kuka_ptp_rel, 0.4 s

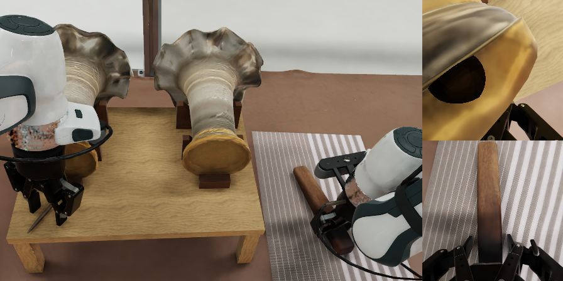R joints 12 17 2 -150 -8 176 9, 448 -399 16, 15 4 -99, 23 -97 0, 67. L joints -18 16 -23 -117 6 123 -15, 410 173 152, -15 7 -99, -48 -87 1, 54. Camera -13 -26 812, 67 -11 -74, -7 -99 9

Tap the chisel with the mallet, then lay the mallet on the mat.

R: PTP_REL {A1 0.04, A2 0.35, A3 -0.04, A4 0.20, A5 -0.03, A6 0.11, A7 0.03}
L: PTP_REL {A1 -0.46, A2 -0.14, A3 0.47, A4 -0.09, A5 -0.19, A6 0.03, A7 0.11}
L: GRIP(53.3)
